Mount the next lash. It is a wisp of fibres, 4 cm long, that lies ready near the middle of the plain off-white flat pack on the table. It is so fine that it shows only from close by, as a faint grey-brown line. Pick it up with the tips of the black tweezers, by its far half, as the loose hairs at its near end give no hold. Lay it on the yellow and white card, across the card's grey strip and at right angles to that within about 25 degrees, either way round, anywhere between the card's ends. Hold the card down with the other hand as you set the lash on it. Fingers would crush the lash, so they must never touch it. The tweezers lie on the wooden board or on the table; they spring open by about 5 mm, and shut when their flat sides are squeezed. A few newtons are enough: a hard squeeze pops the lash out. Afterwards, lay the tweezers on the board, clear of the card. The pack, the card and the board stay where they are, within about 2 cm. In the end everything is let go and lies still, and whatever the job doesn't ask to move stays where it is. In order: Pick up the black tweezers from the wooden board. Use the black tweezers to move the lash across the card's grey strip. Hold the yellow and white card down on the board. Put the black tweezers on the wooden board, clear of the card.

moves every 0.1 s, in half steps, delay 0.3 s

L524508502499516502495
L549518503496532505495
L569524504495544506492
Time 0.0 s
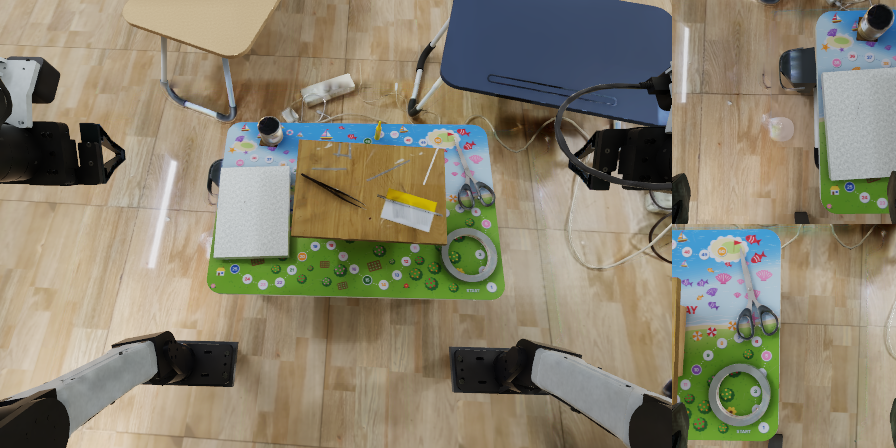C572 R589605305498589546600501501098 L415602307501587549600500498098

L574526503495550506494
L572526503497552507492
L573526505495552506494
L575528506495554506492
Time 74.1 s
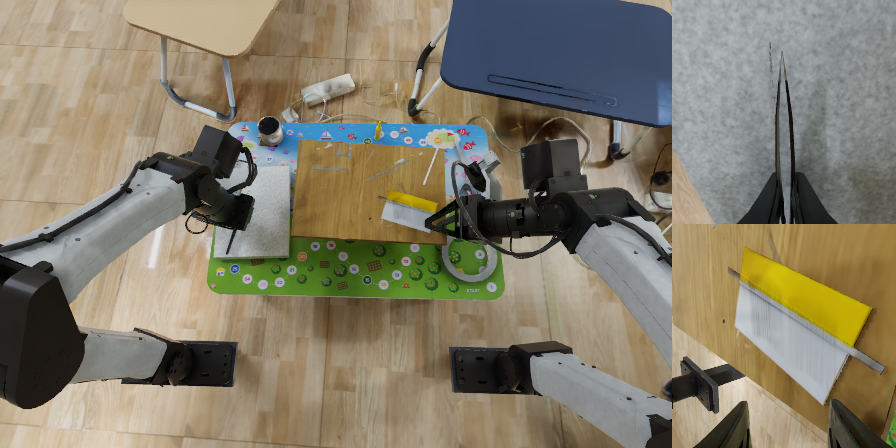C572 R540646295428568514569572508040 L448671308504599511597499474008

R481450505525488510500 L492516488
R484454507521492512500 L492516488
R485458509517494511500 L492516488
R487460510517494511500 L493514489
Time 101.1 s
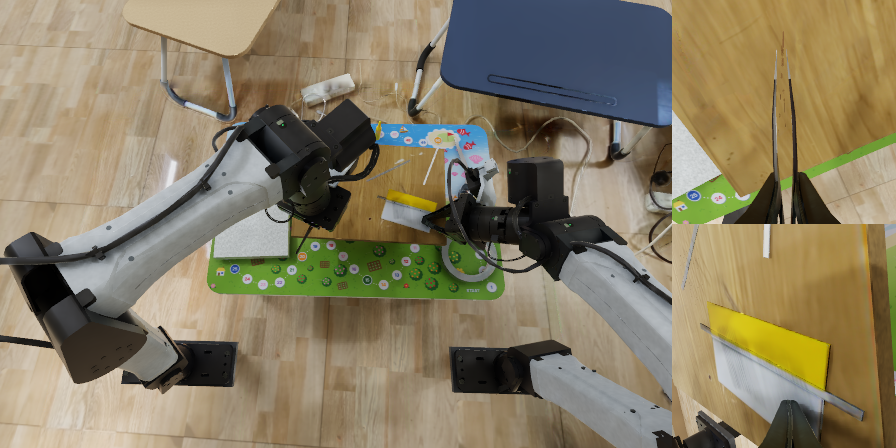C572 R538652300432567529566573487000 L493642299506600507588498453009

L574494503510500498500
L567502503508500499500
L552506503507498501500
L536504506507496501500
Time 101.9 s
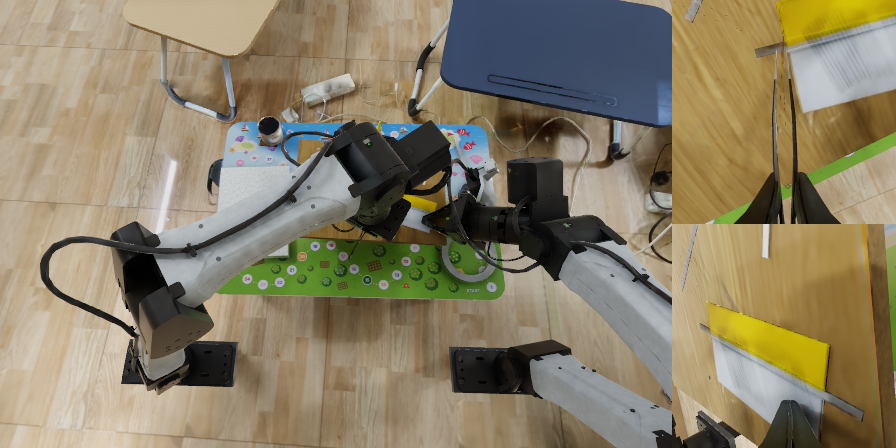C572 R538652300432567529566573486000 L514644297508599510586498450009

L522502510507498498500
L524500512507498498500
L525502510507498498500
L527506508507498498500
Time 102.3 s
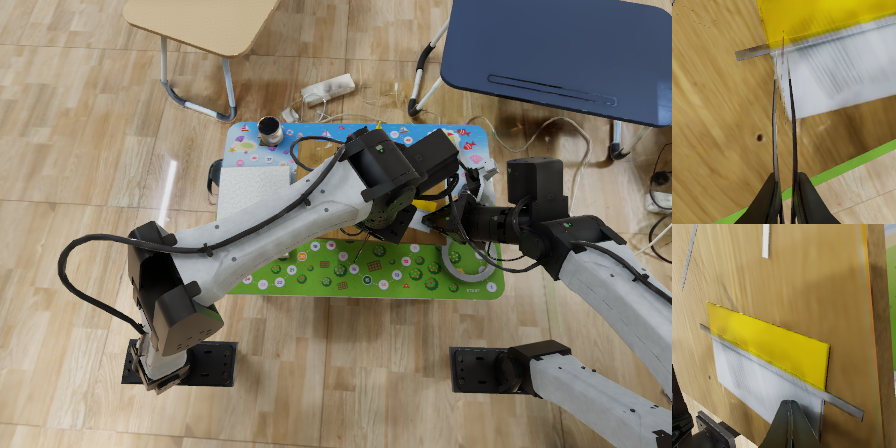C572 R538652300432567529566573486000 L516647296507599510587499450009

L525506507507498498500
L522500510508498496500
L520496511508498496500
L516492513508498496500
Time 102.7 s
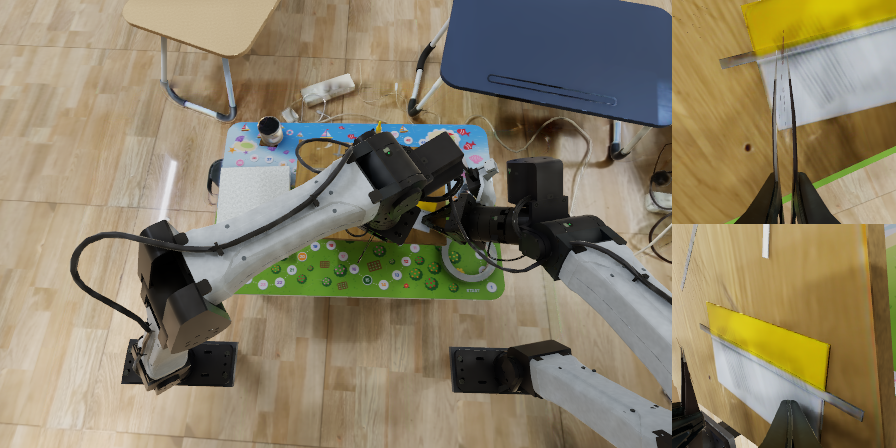C572 R538652300432567529566573486000 L517648296506599509587499450009

L516492513508498496500
L516492513508498496500
L514492511508498496500
L512494510507498498500
L508496506
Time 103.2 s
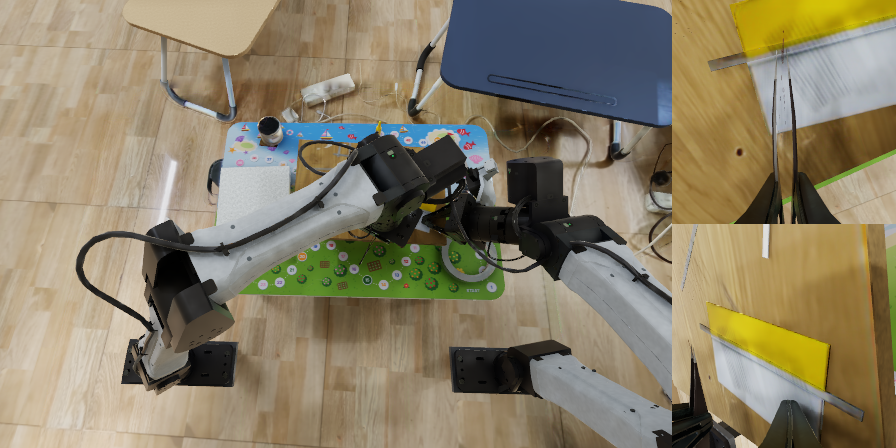C572 R538652300432567529566573486000 L518649296506599510587499450009

L503498505
hold
hold
hold
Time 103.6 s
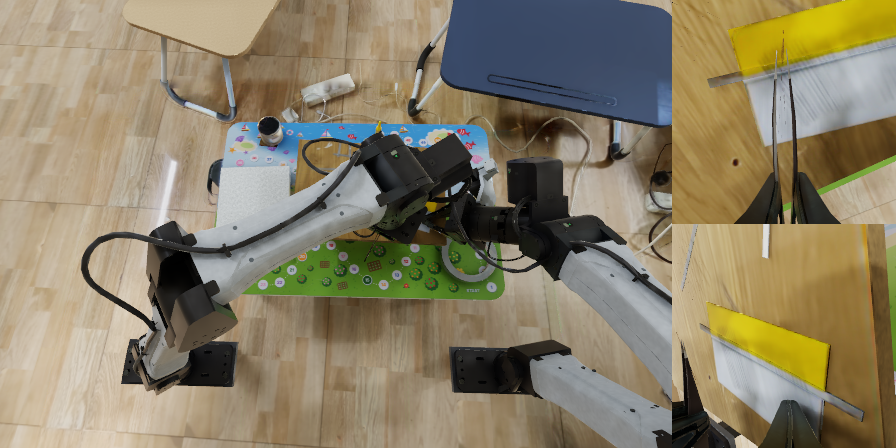C572 R538652300432567529566573486000 L520648297507599513587500451009

hold
L502506501497498500500
L503510503495496503500
L505514504492494504500
L502514504492494504500
L494514498492496504500
L492510494493498502500
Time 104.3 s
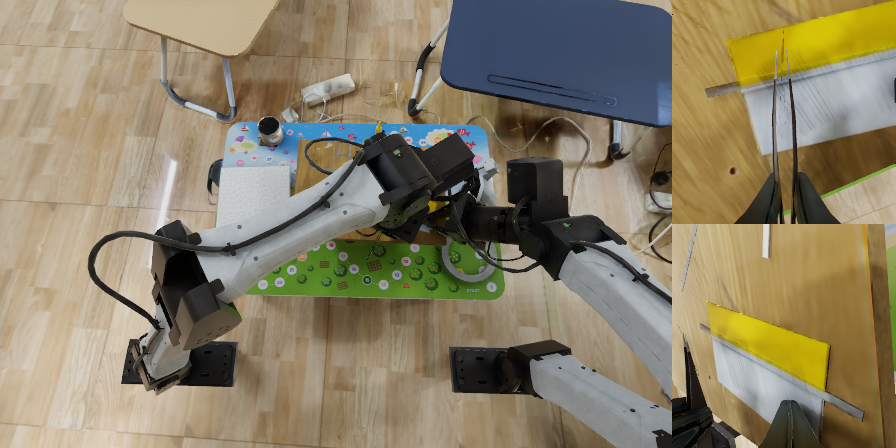C572 R538652300432567529566573486000 L522649298507599513588500452009

L493508492494498501500
L495508493494498501500
L494510495494498501500
L492510494494498501500
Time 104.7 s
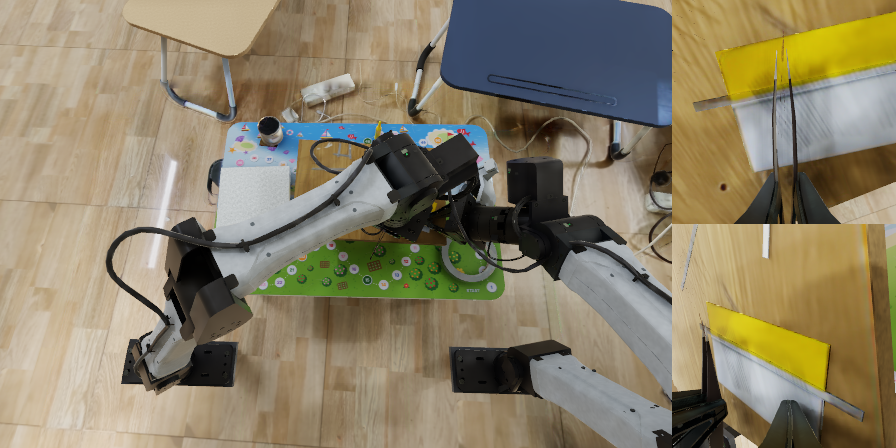C572 R538652300432567529566574486000 L522651299506599512588501453009

L492510494493500502500
L492510494493500502500
L493510492493500502500
L494508495
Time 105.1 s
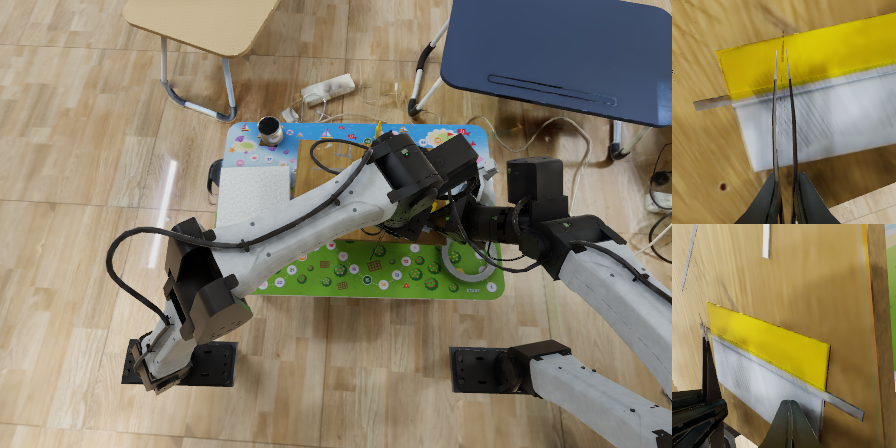C572 R538652300432567529566573486000 L522651299506599512589501454009

L494508498
L493506499
L494504501
L496504499
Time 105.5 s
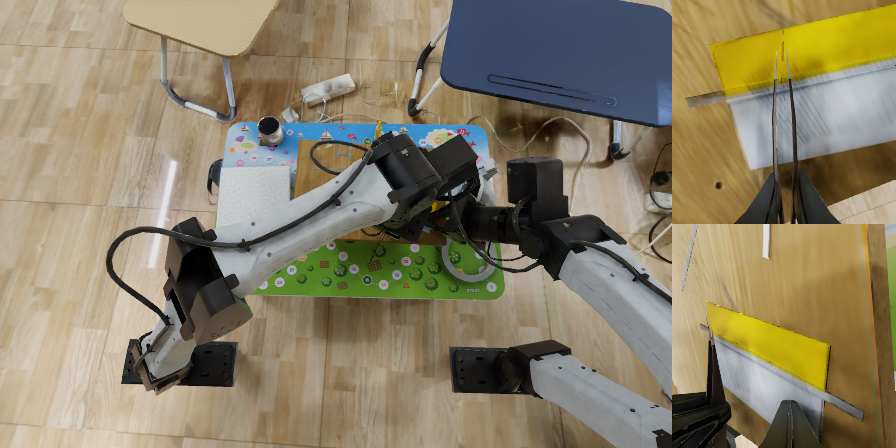C572 R538652300432567529566574486000 L522651298506599511588500453009

hold
hold
L498502499499500502500
L498502499495500503500
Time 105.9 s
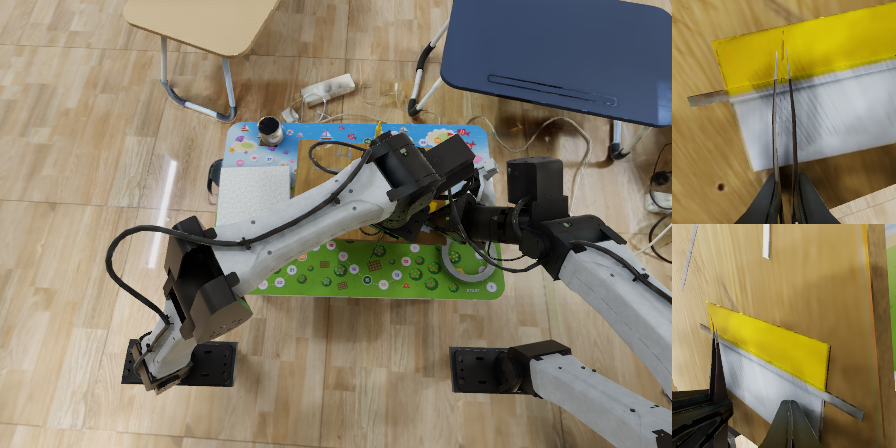C572 R538652300432567529566574486000 L522652298506599510589499454009

L500502500495500503500
hold
L502494501
L502494501
L502494501500500497509
L502496501500500497509
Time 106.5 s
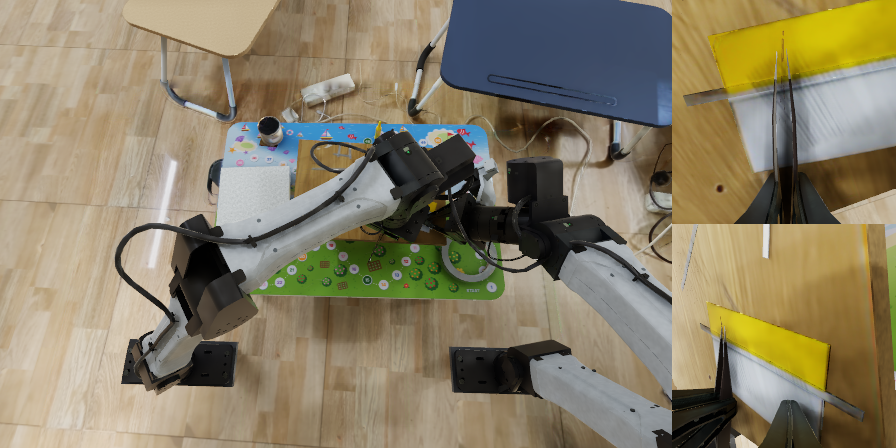C572 R538652300432567529566574486000 L521653298503600507589500454009

L502496501501500498506
L502496501
L502496501
L502496501
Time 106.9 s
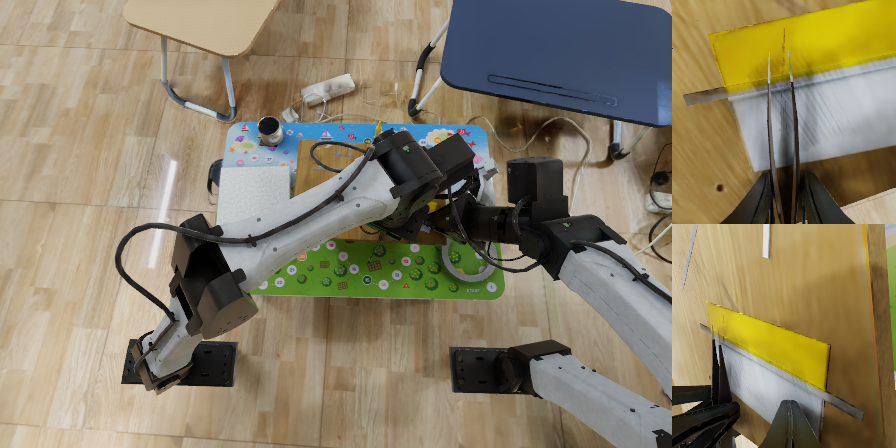C572 R538652300432567529566574486000 L521653298504600507589500454018

L502496501
L502496501
L502496501
L502496501
L502496501
L502496501
L502496501
L502496501
L502496501
L502496501
hold
L502496501
L502496501
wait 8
L498500499500500500492
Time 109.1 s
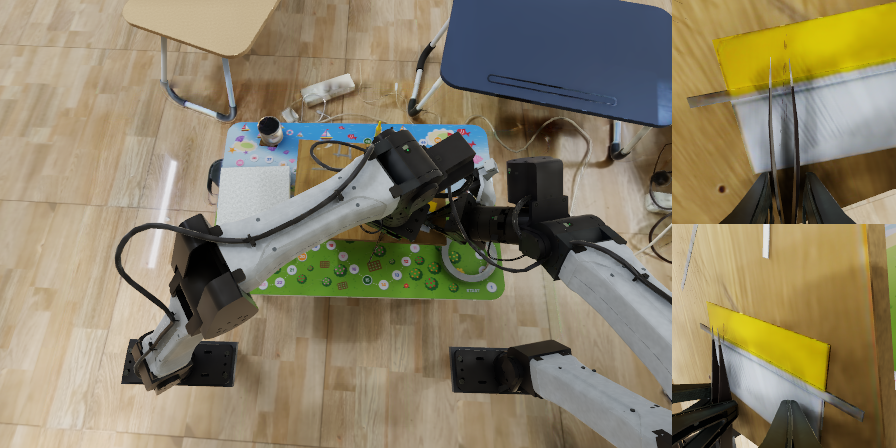C572 R538652300432567529566574486000 L521652298504600507589500454018

L498500499500500500492
L500500500500500500495
hold
hold
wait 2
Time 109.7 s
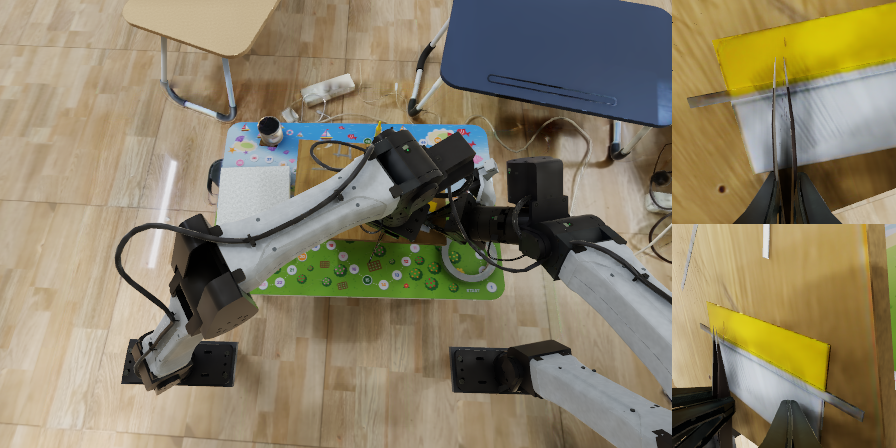C572 R538652300432567529566574486000 L521652298504600507589500454010

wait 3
L498494499
L500490500
L497472500
L495458503
R501492498 L473462509497498503500
R501484498 L450478514495496506500
R506472499 L424500524492492509500
R507462501 L411500531494490508500
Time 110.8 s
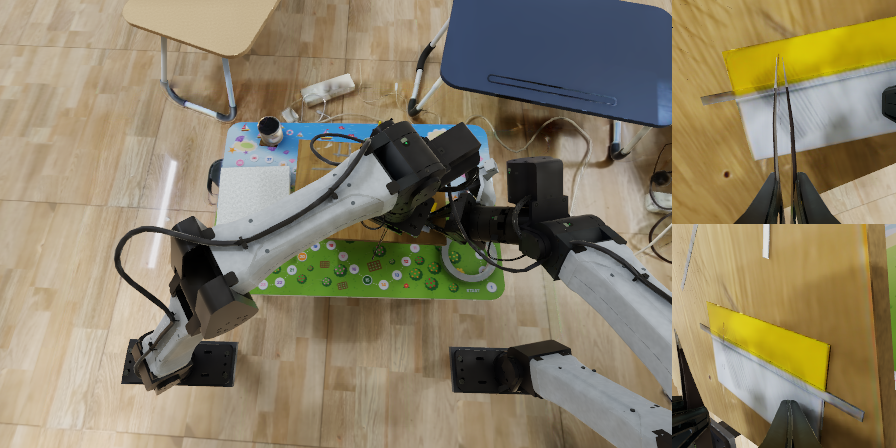C572 R538652300432567529566573486000 L523646299508599510589497454009

R510454503 L413496532497490503500
R509446508509498502500 L424496534498492499500
R504448511512498504500 L453500524
R505446509513498506540 L468512518
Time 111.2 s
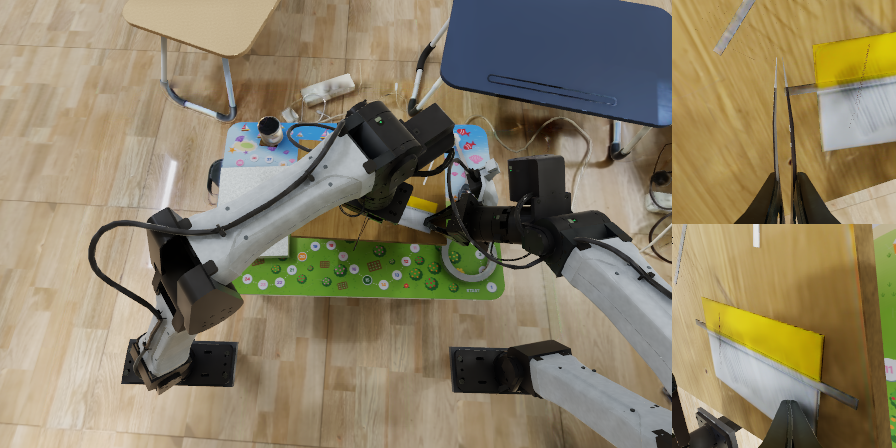C572 R539651299433570526568571483000 L512645304503600507591500459009

R509446508513498506540 L474524510498500499500
R517442508513498506534 L479532504
R517438508515496507510 L485532503
R508448506514494508505 L495520503
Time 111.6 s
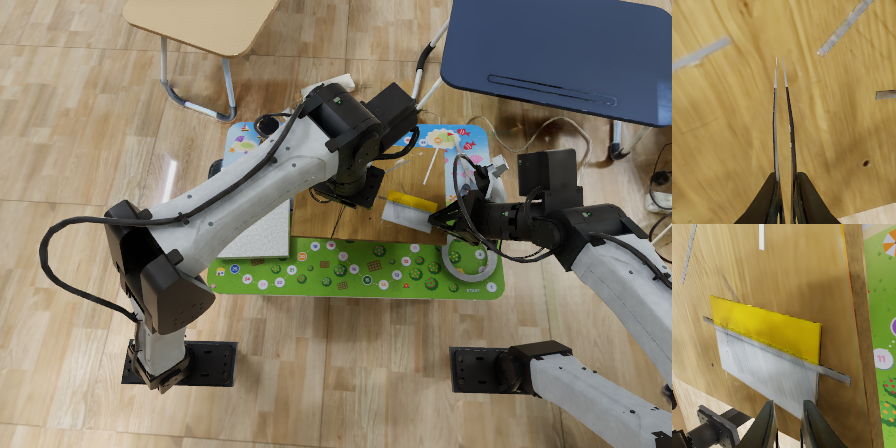C572 R541648298434571525569570481026 L503645308503600508593501462009

R503450503512494510500 L499512502
R503452503512494510500 L502506501
R503450505514494508500 L498506499
R499452507515494510500 L497506497
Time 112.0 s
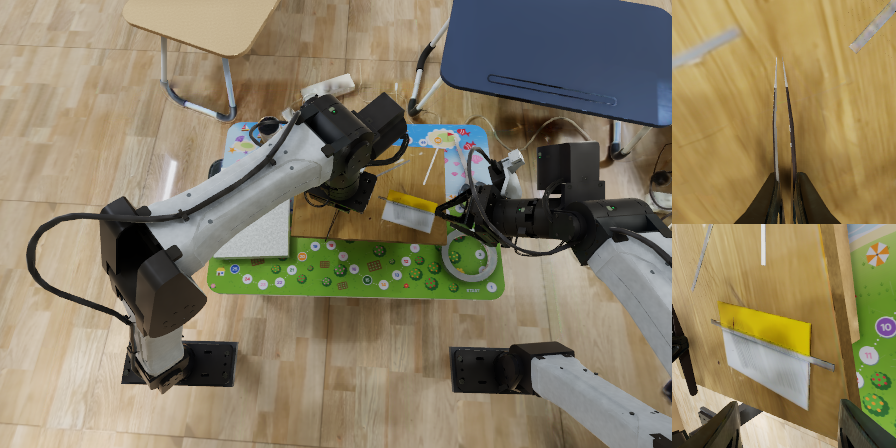C572 R546645299436572526569569481048 L501650309502600507592501462009

R498454506515494510500 L495506496
R501456506515494510500 L495504496
R504452508515496510500 L494504495
R502450510515496510500 L494506495
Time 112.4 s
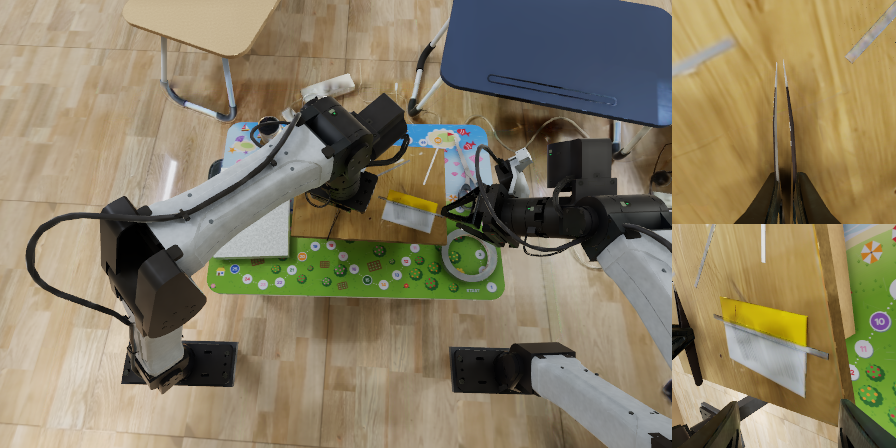C572 R548643298435572525569569481048 L501651309503600508592500462009

R498454509515494510500 L494504495
R494460508515494510500 L495502496
R491464508514496508500
R490466510514496508500
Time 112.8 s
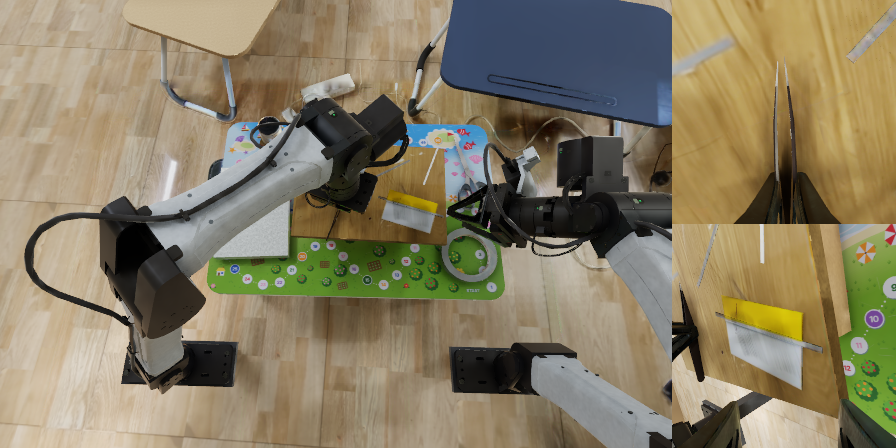C572 R550641298435572526569570480048 L501651309503600508592500462009

R490466512514496508500
R490466512515496510500
R491468511514498508500
R494478508511498506500
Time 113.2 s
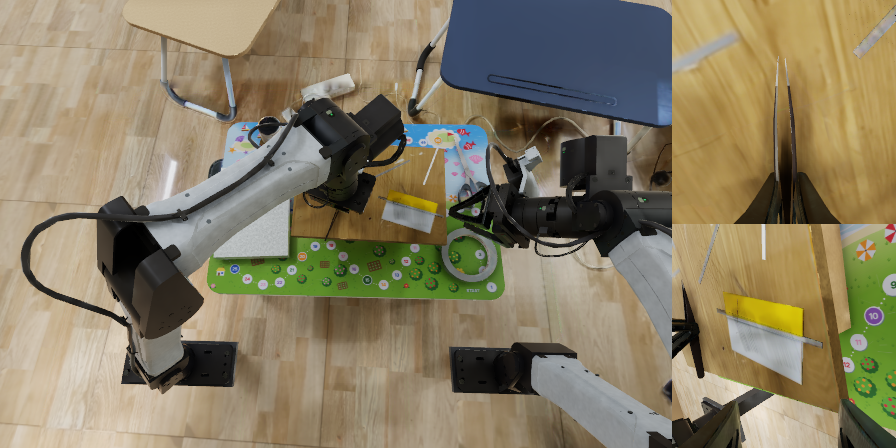C572 R550640297435571525569570481048 L501651309503600508593500462009

R497486507507500503500
R498494509
R501500506
hold
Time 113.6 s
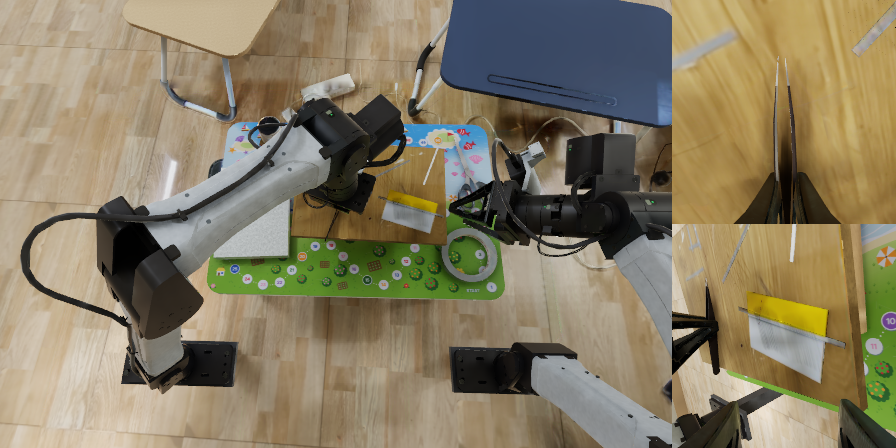C572 R549637298432568527567573486048 L501651309504600507592500462009

hold
hold
hold
L502498504
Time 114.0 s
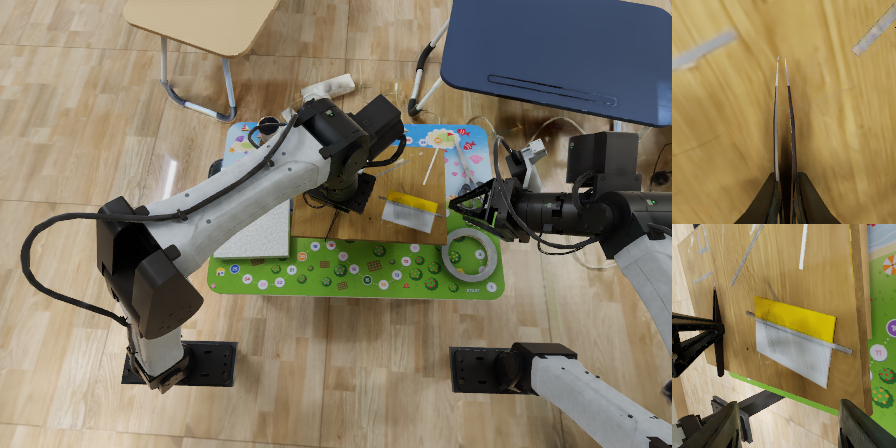C572 R548636299431567529566574487048 L501651309504600507592500462009

L504494508
L506494515
L509494520
L510500523
L508514519
L504526514495500506500
L504530508495500506500
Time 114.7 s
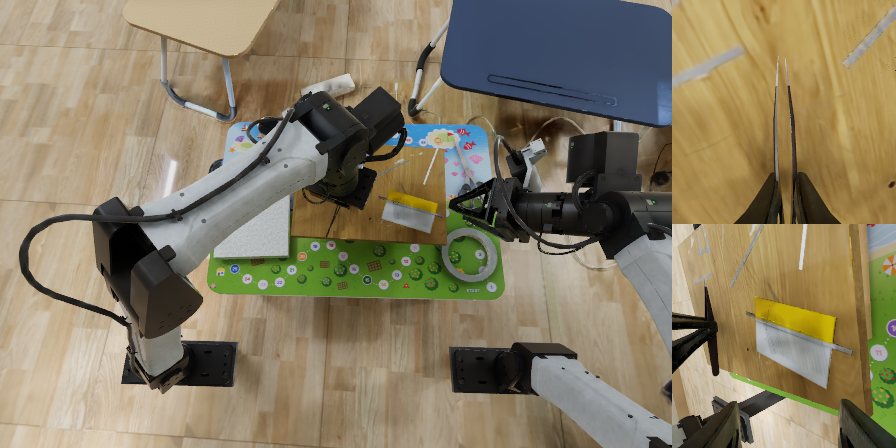C572 R548636299431567529566574487048 L502648310506599509593498462009

L504526508496500505500
L505522507
L505522507
L505522507
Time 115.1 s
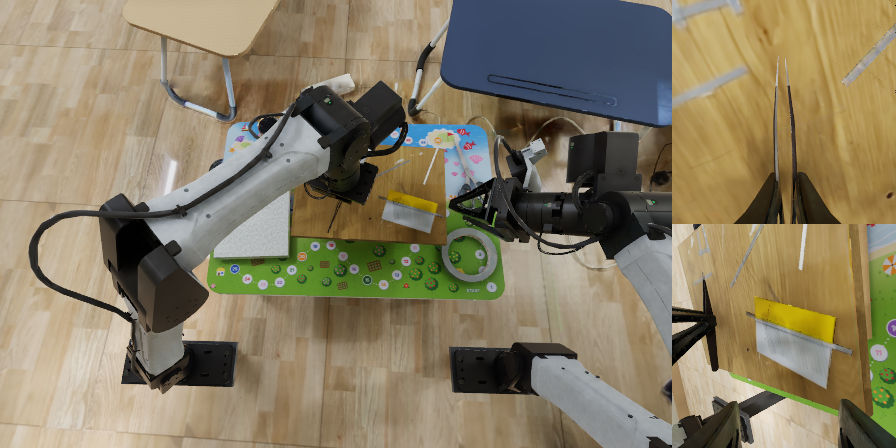C572 R548636299431567529566574487048 L502648312505599509593498462009

L505522507496500505523
L505522507496500505523
L503520505497500503513
L500510503
hold
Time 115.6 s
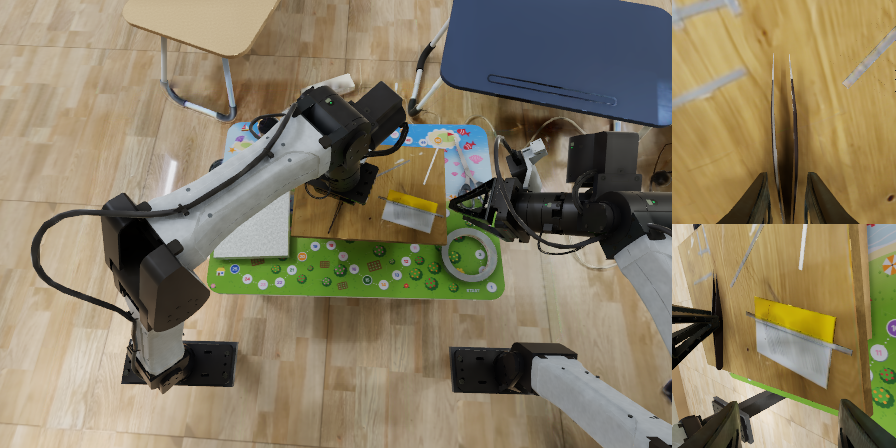C572 R548636299431567529566574487048 L502649312505599509593499462026

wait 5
L500472500500500500506
L500444500500500500506
L494422488500500500509
L482418468500500503507
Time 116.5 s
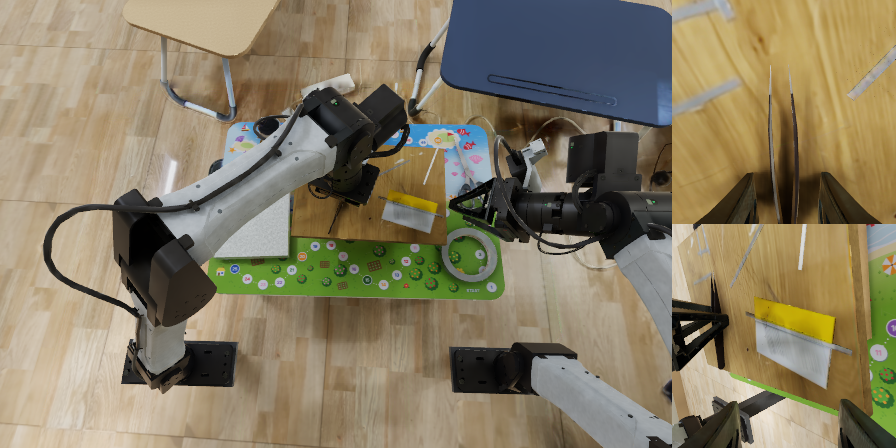C572 R548636299431567529566574487048 L503651313504600508593499462033

L468426444499500504510
L464422430502500504507
L472430442
L478446457
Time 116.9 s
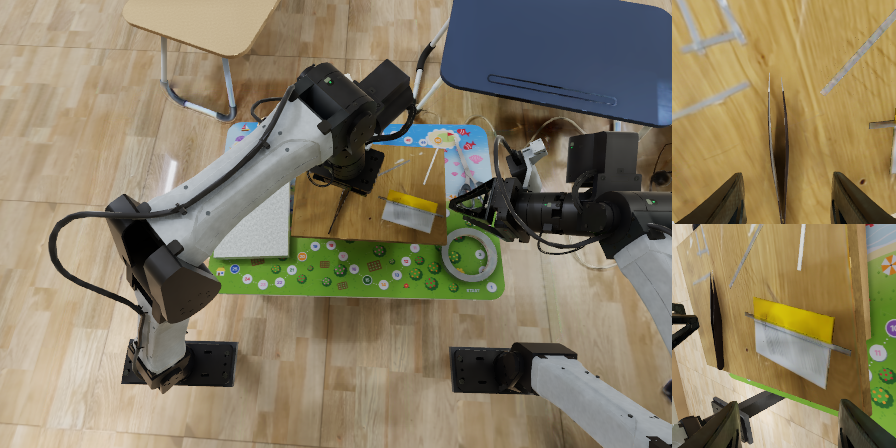C572 R549636299432567529566574486048 L503641314506599510593498462045

L483476473
L485494483
L488496486
L490494487
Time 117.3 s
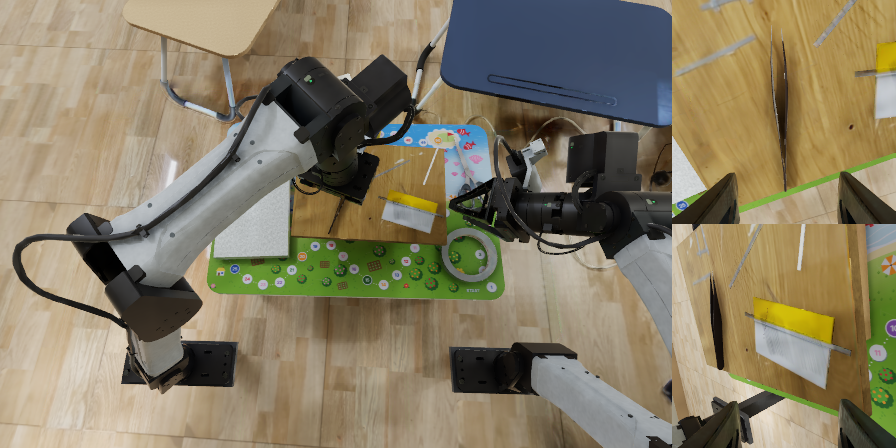C572 R549636299432567529566574486048 L501632308507599512592498461050

L493492487
L496490489
L498488493
L498492499
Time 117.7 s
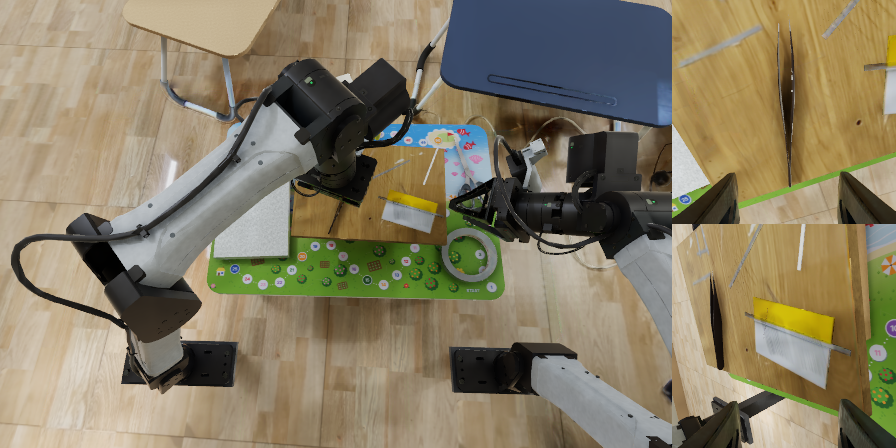C572 R549636299432567529566574486048 L500633307505599511593500462050

hold
hold
L502504501
hold
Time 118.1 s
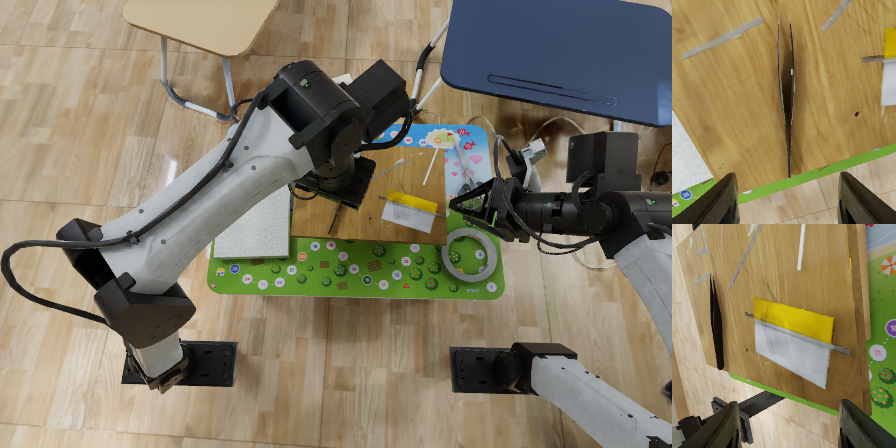C572 R549636299432567529566574486048 L499631305505599512593499462050

hold
hold
hold
hold
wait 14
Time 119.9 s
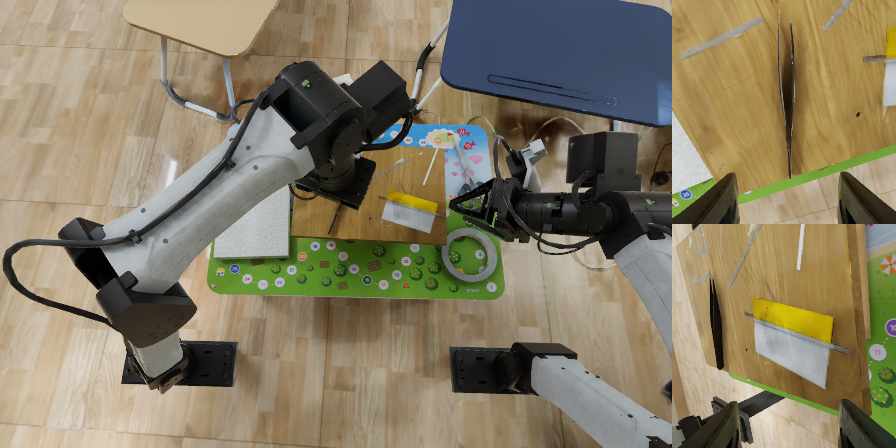C572 R549636299432567529566573486048 L499632306505599511593500462050

done
